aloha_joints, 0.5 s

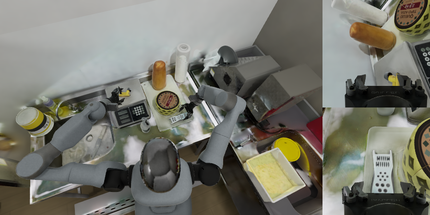R joints -130 -67 44 77 74 28 -53, 479 -182 305, -18 50 -85, 95 32 -1, 78. L joints 79 18 -47 -121 -32 21 27, 542 232 571, 75 -34 -57, -61 0 -79, 69. Camera -110 -6 1523, 49 -1 -87, -5 -100 -1
[1.375, 0.322, -0.821, -2.120, -0.563, 0.365, 0.468, 0.68, -2.269, -1.167, 0.768, 1.338, 1.288, 0.493, -0.916, 0.77]

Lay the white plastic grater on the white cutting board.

[1.375, 0.322, -0.821, -2.120, -0.563, 0.365, 0.468, 0.69, -2.035, -1.011, 0.746, 1.384, 1.286, 0.484, -1.140, 0.79]
